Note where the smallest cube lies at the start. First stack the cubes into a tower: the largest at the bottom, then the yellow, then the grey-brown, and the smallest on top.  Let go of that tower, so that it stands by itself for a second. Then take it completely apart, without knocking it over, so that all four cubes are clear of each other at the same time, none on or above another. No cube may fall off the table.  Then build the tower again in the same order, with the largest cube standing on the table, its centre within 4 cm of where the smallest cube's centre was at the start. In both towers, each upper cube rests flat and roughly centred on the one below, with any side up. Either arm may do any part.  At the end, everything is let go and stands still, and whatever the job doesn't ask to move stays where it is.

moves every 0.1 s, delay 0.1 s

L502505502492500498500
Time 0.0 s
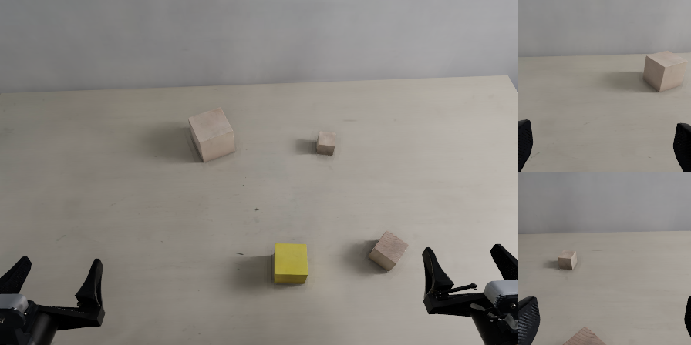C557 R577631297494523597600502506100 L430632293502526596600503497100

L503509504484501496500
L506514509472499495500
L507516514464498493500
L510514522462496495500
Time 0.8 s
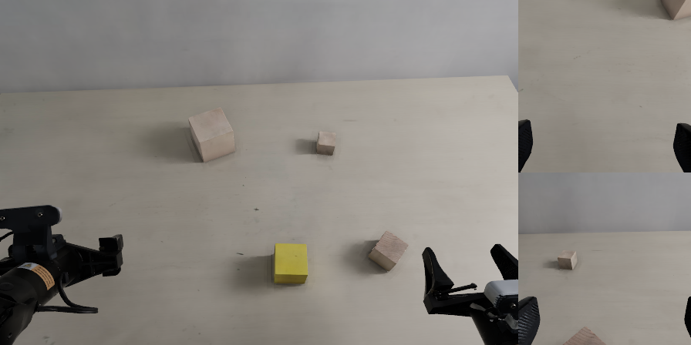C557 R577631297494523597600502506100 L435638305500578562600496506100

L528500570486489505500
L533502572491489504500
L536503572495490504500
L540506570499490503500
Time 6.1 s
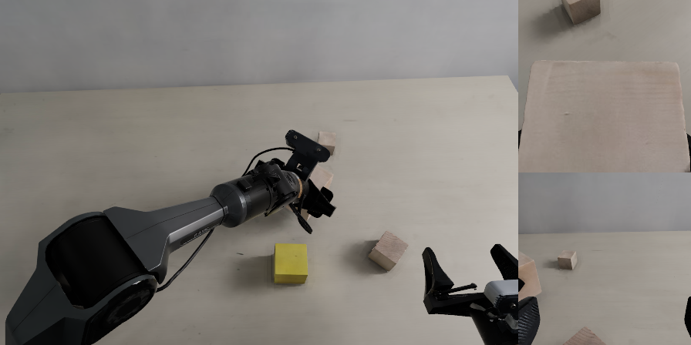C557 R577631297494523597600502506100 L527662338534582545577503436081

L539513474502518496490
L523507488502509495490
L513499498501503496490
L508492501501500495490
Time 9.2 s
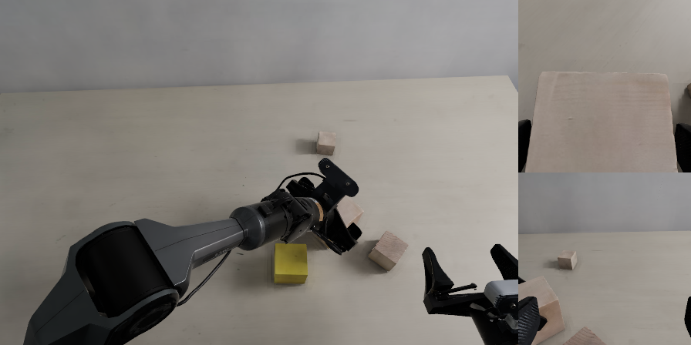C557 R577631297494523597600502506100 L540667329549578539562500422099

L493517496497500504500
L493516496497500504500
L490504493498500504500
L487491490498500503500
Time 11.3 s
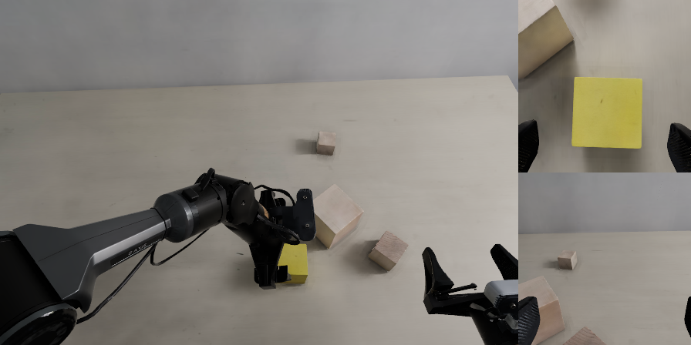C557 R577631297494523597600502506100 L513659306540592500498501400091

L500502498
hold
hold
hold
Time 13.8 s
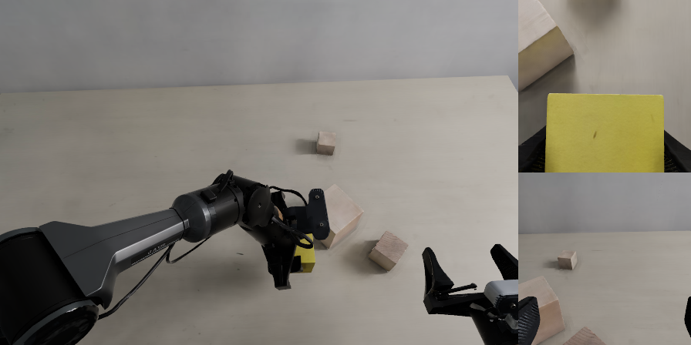C557 R577631297494523597600502506100 L519657307539592501505499400059

L540452548499456500490
L545476556499455500490
L533510544498464501490
L519530530498473502490
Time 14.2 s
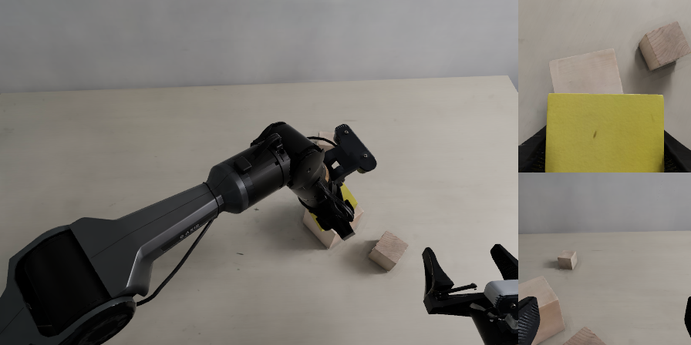C557 R577631297494523597600502506100 L534641322536591519548500412059

L507525515499485502490
L504510508501493500490
L504496506502497498490
L504492505503499498490
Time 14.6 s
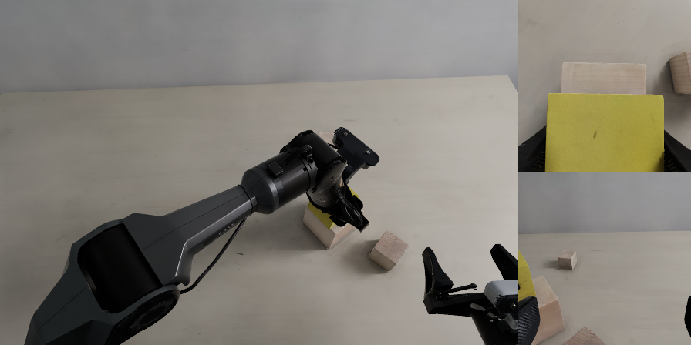C557 R577631297494523597600502506100 L536650326528593522562499422059

L503492505503499498490
L503493504502499498490
L503494504
L502495503
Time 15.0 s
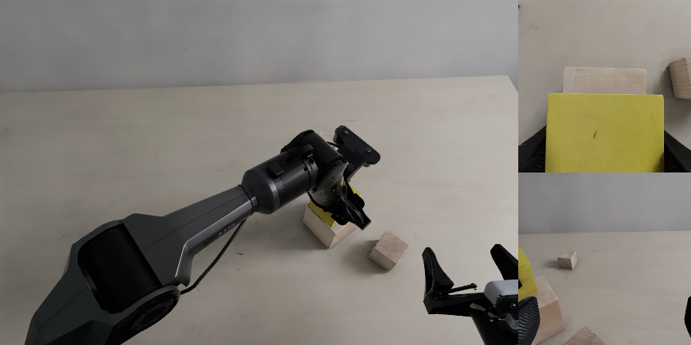C557 R577631297494523597600502506100 L537649327530593524563499423059

L501497502
hold
hold
hold
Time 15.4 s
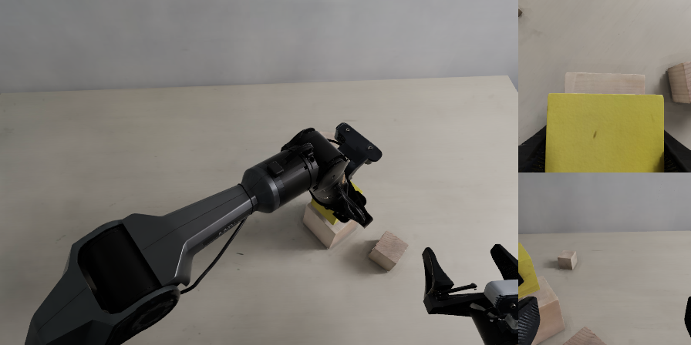C557 R577631297494523597600502506100 L537648327530592524563500423059

hold
L501504501
L504507503
L505510504
L505514503
L503515502
L502514501
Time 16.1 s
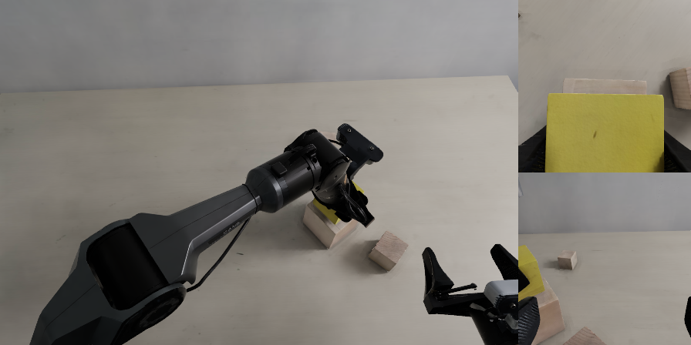C557 R577631297494523597600502506100 L539651329530592525563500423059

L501512500
L499512499
L498511498499501502528
L498510498499501502528
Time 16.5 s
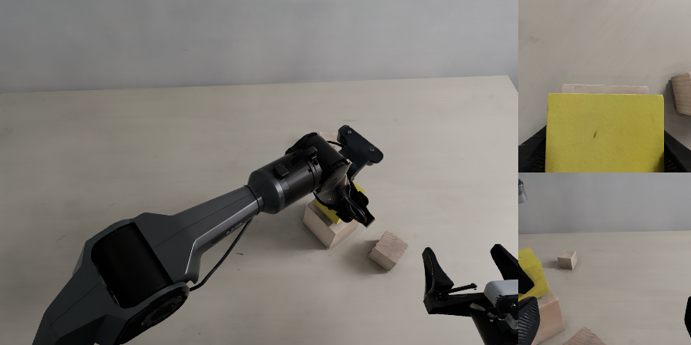C557 R577631297494523597600502506100 L539652329531592525563500423063

L498509498499501502523
L498508498499500502505
L498508498
L498508498
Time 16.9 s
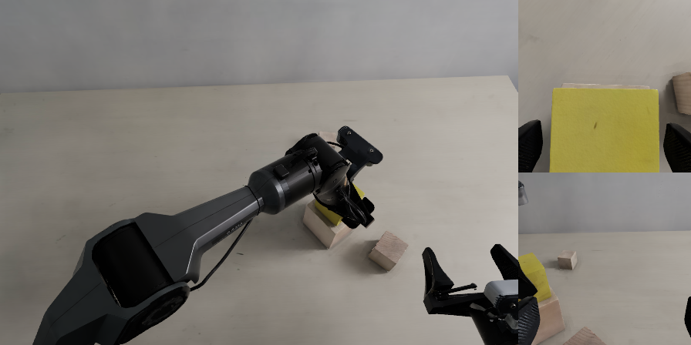C557 R577631297494523597600502506100 L539653329531592525563500423086

L498507497
R500503502494499495493 L496490495500500499500
R499507504488497491493 L493473493502500497500
R498513509477493483489 L485445490505500493500
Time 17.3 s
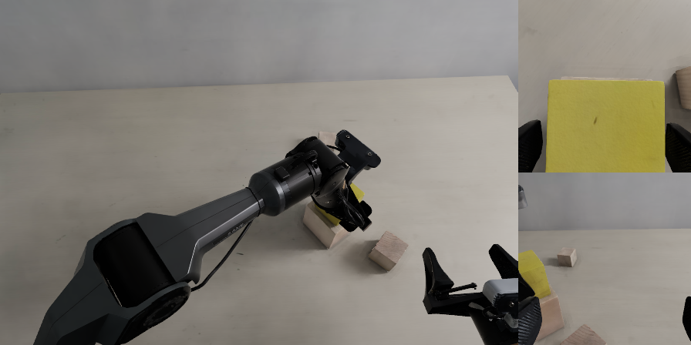C557 R577632297494527596600500506096 L538654328529592524563500423086

R497516513470489477492 L479423489507499490500
R495520516466484475489 L461425489507497490500
R494523517465480476492 L444437490506494492500
R491529518464475481500 L427459492505491495500
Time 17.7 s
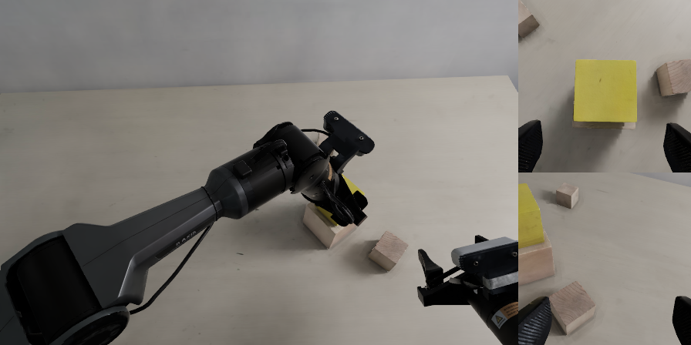C557 R576638300494560580596480522083 L530633323537588530564499423086

R488532519464473486500 L419473495504489497500
R486537519465470491500 L416483496504487497500
R486541518466469495500 L415487496505486497500
R487536514473473499500 L415490496506484496500
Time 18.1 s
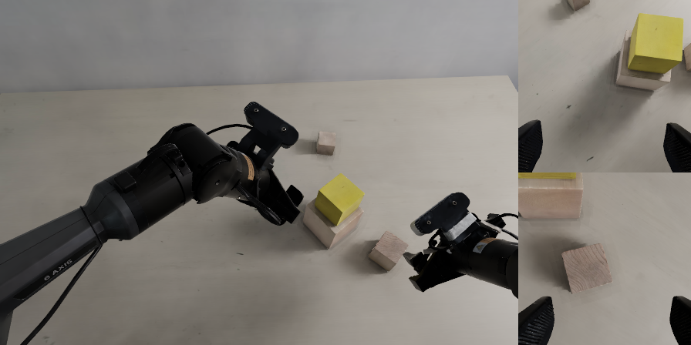C557 R572650306486589544579483559081 L503625320535586537574500432086

R489531510478478502500 L416492496507483495500
R493517506488487503500 L416494496509480495500
R496507503494494502500 L416496495510479495500
R498501501498498501500 L415498495510476495500
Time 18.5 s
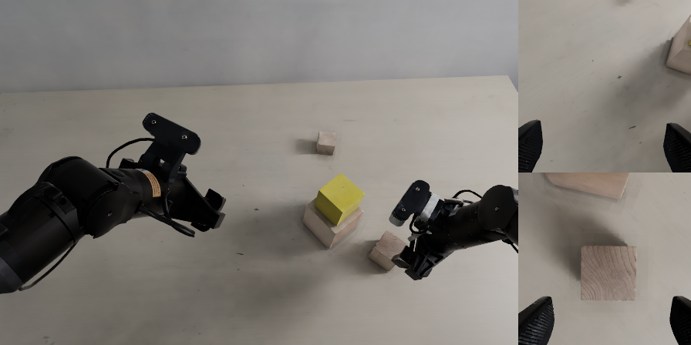C557 R569660309479596518563499578081 L471624318528581552587501452086

L414500495511474496500
L415502495510472497500
L415503494509470498500
L415505494507468499500
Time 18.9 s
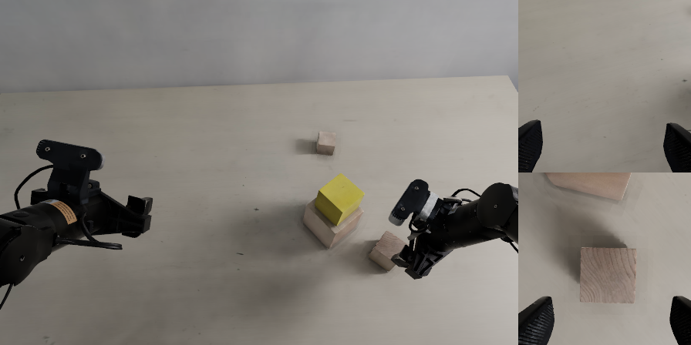C557 R569660309478596518563500578081 L446626316514575564598500478086

L415507493505467500500
L428507494503471500500
L441506494502476500500
L466502497502487500500
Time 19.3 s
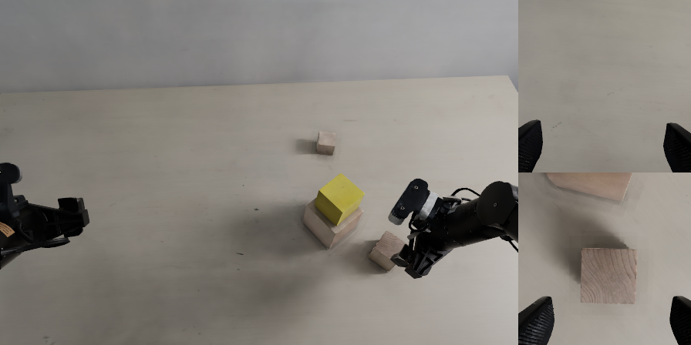C557 R569660309478596517563500578081 L419629314490573568599500515086

L484500499501494500500
L496499500
hold
hold
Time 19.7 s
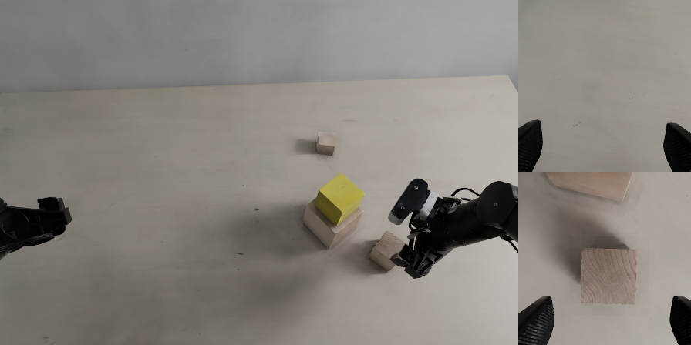C557 R569660309478596517563500578081 L413629313484572568598501522086

R497510503500502501500
R495521505
R492534507501503500500
R491543507501503500500
R493539505
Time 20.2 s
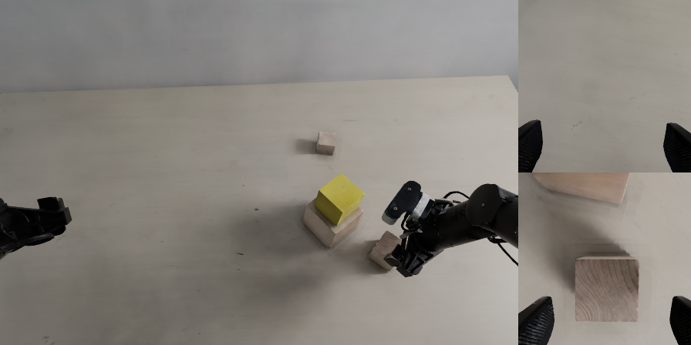C557 R567667311477596517565502576081 L413629313484572568597501522086

R496532503
R498517500501500499489
R499507498501500499489
R499502496500500499460
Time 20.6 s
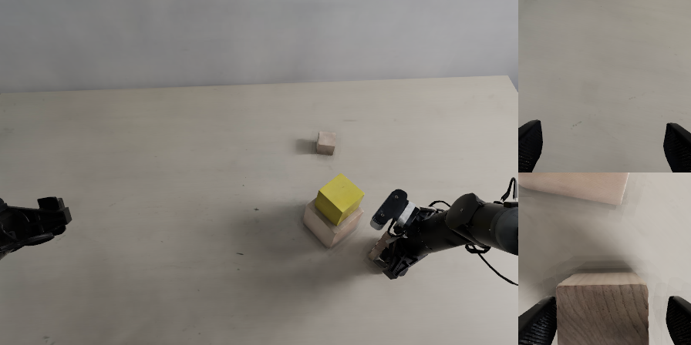C557 R566675313477596518566502575071 L413629313484572568597500523086

R499502496500500499460
R499502495500500499460
R500502496500500499460
R500502496500500499460
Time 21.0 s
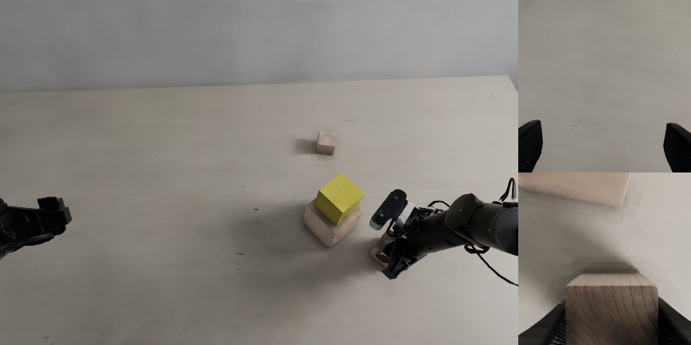C557 R566675313477596518566501575049 L413629313484572568597500523086

R500502496500500499460
R500488496
R500475496
R496450501499500500490
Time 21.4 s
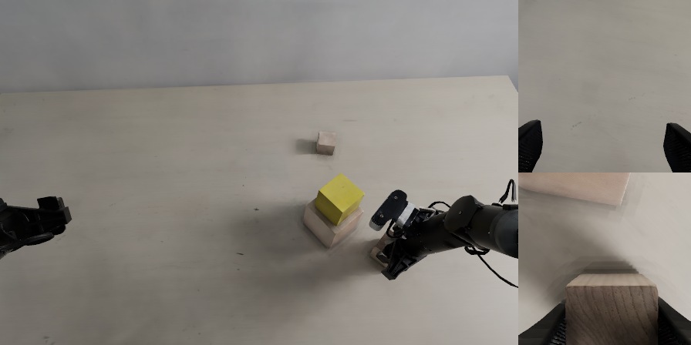C557 R566673312478596519567501574049 L413629313484572568597500523086

R491431506500501500490
R485420513501504500490
R480419514501506500490
R473422518500508500490
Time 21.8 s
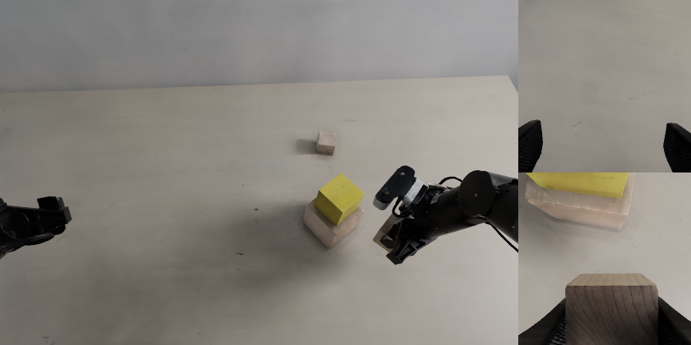C557 R561651315478596518569502573049 L413629313484572568597500523086

R468425521500509500490
R459441527501508500490
R451459531500508500490
R462491525499506499490
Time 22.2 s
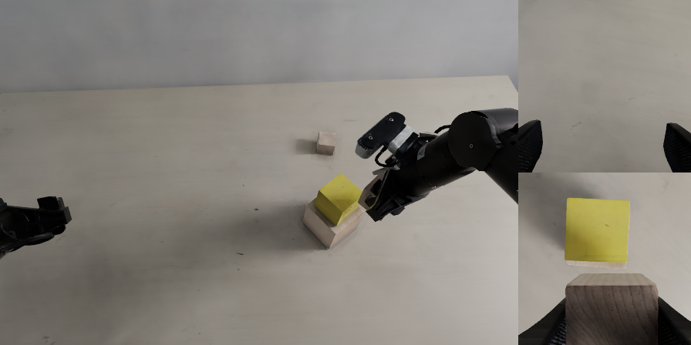C557 R549633322480596521574501567049 L413629313484572568597500523086

R476514518500505499490
R491515510
R497506508
R500499506
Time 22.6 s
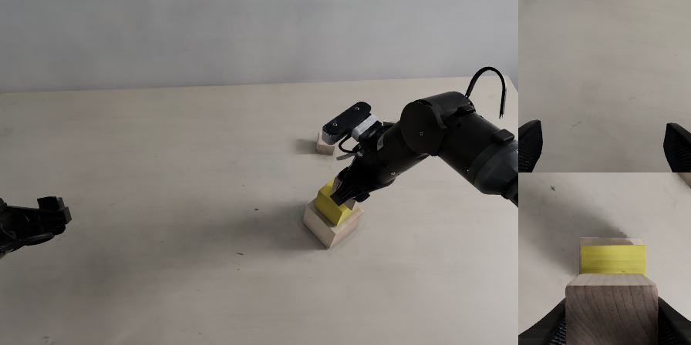C557 R541635327482596520577501564049 L413629313484572568597500523086

R500497505
R500497504
R500497504
R500498504
R500498503
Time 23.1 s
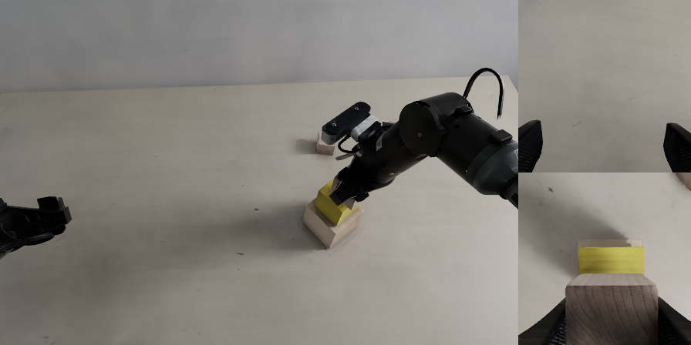C557 R541636327482596521577501563049 L413629313484572568597500523086

R500498503
R500498502
R500498502
R500498502
hold
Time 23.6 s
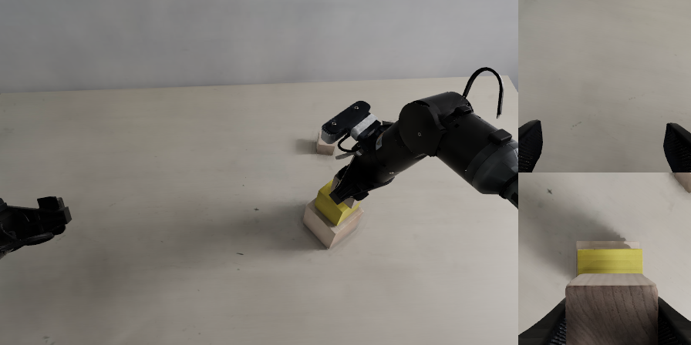C557 R541635328482596521577500563049 L413629313484572568597500523086

hold
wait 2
R498503503
R496506505
R495509507
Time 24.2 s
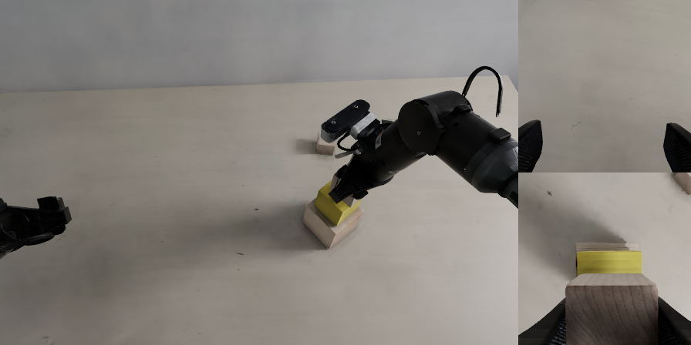C557 R541636329482596521577500563049 L413629313484572568597500523086

R495510507
R496509504
R497508502
R498508500
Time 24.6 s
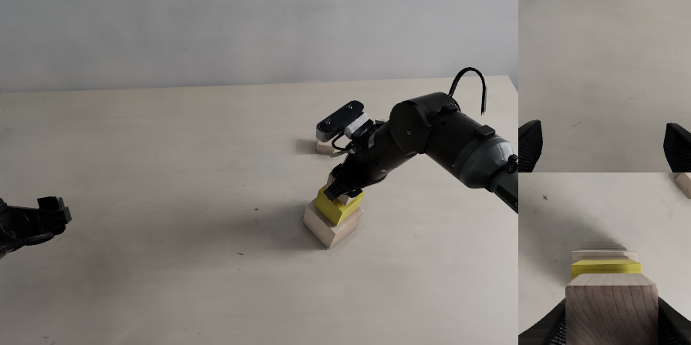C557 R540638331482596522578500563049 L413629313484572568597500523086

R499509498
R500508496498500500527
R500507495498500500527
R500505495498500500522
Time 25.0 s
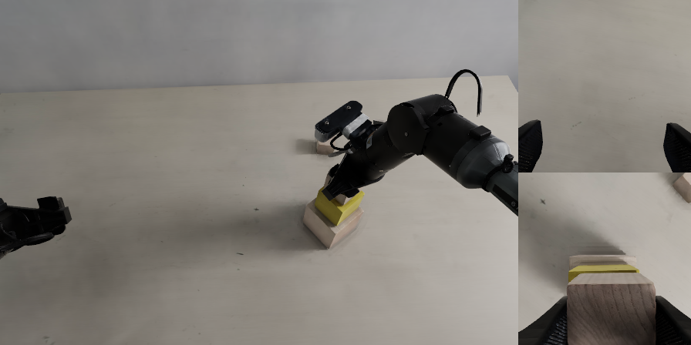C557 R539639332482596523578500563071 L413629313484572568597500523086

R501505495498500499505
R501505495
R500505495
R500505495
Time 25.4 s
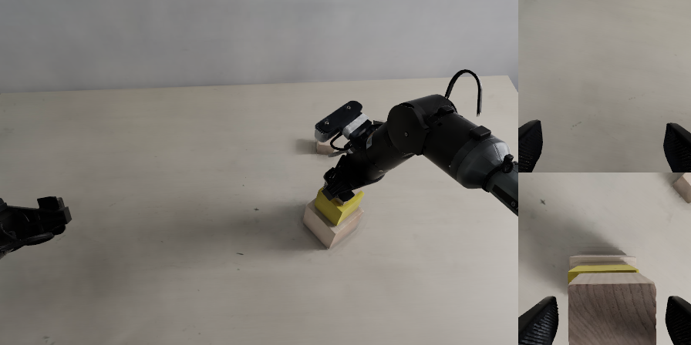C557 R539639332482596523578500563075 L413629313484572568597500523086

R502491495502500501500
R503477494506500503500
R505451498514503506500
R507431502520506509500
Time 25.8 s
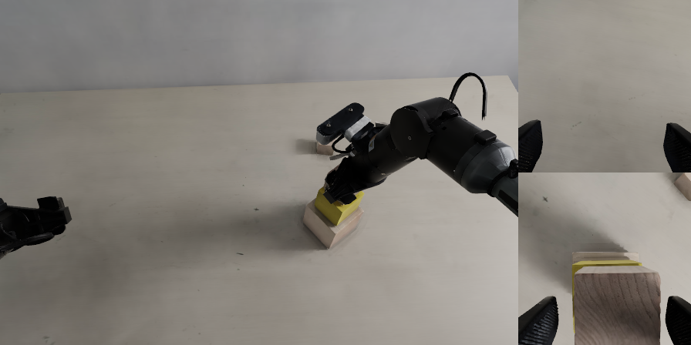C557 R540637330481595525578499563075 L413629313484572568597500523086

R506439526518514509500
R504453550514520508500
R503486566507526506500
R504515570500529504500
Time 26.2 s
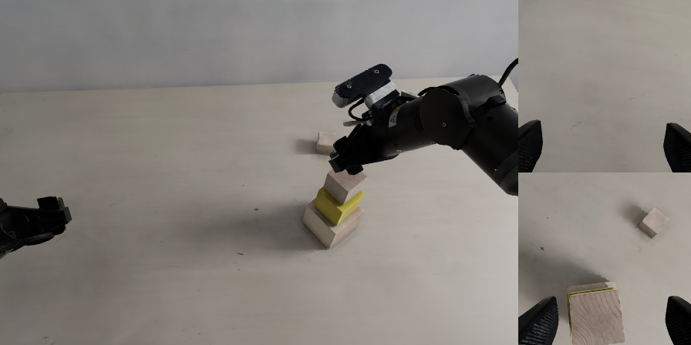C557 R540620342479587545588497547075 L413629313484572568597500523086

R504538565496530503500
R504547560495530503500
R504552553496529502495
R504555550498529502495
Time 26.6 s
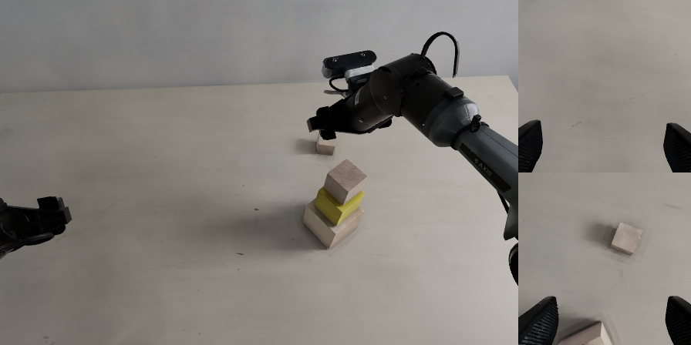C557 R540638360493591542599500516074 L413629313484572568597500523086

R504557545499526501500
R504558543499524501500
R504547535500518501500
R504536528501513501500
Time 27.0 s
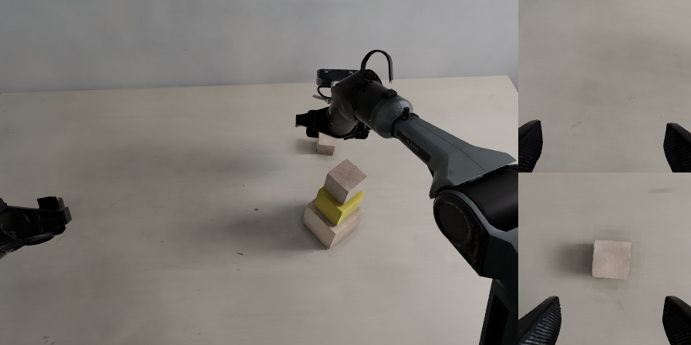C557 R541661372506593537599499488071 L413629313484572568597500523086

R504516519502507501500
R503501513503504501500
R503493509503502500500
R502491508504501500500
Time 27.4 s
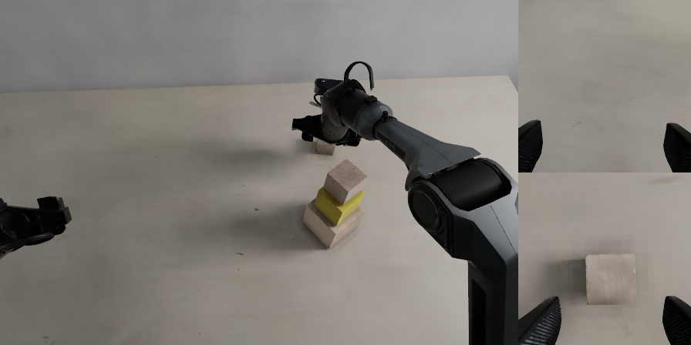C557 R542667375508593536598499483071 L413629313484572568597500523086

R502492507503500500500
R502493506
R502493505
R502495503
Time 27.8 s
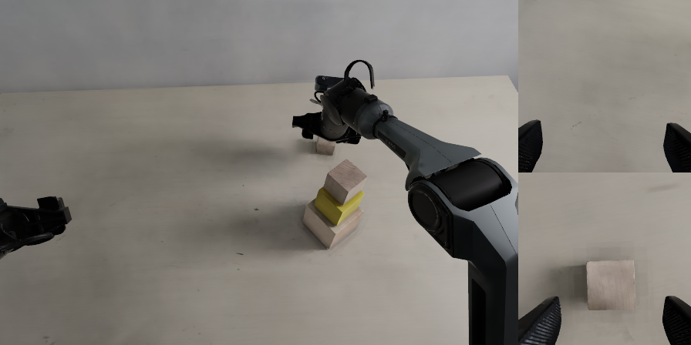C557 R542666376508592538598499482071 L413629313484572568597500523086

R501497502
R501497501
R500498501
R500498501
R500498500
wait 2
R500507503
R501515506501499500500
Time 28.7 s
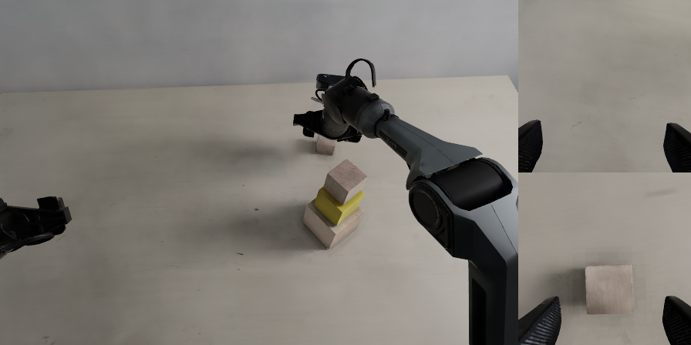C557 R542665377508592539598499482071 L413629313484572568597500523086

R501525509501498500500
R502535509
R502537505
R501533502
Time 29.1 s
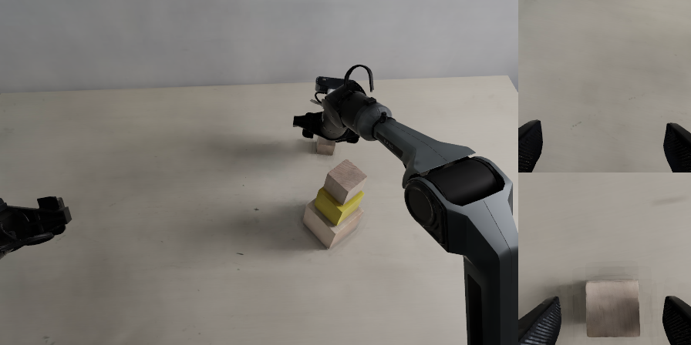C557 R542671380507591541599500483071 L413629313484572568597500523086

R500520500498500499489
R500511498498500500489
R501507497498500500460
R501506498498500500460
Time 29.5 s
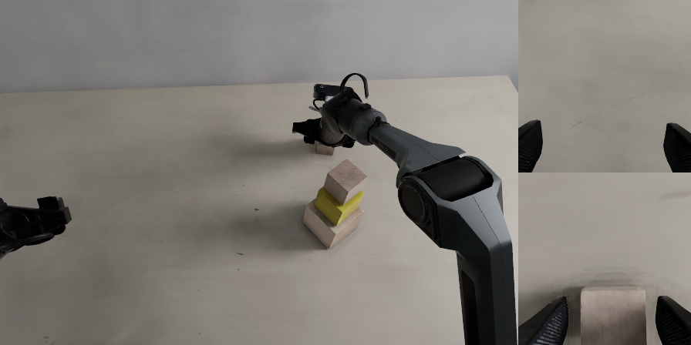C557 R543675381507591541599500485054 L413629313484572568597500523086

R500506498498501500460
R500506497498501500462
R499507497498501500462
R500507497498501500462
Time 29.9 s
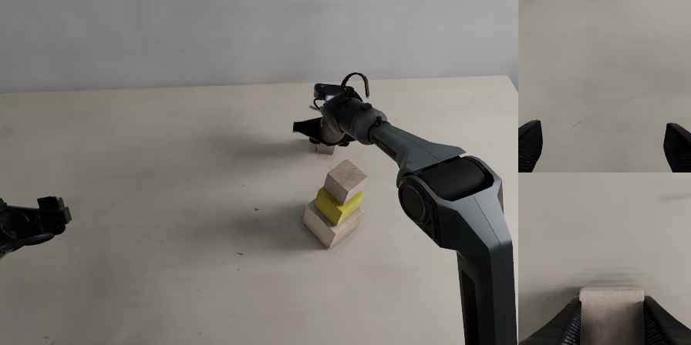C557 R543675381507591541599500485039 L413629313484572568597500523086

R500491496
R500474495
R499449486499494500490
R498425479500488500490
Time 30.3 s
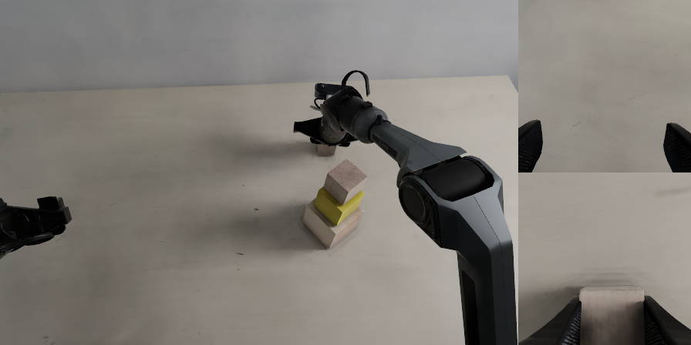C557 R543673380508592538599498484039 L413629313484572568597500523086

R497415469501479500490
R497419458500474500490
R498429448499470499490
R498435442499468499490
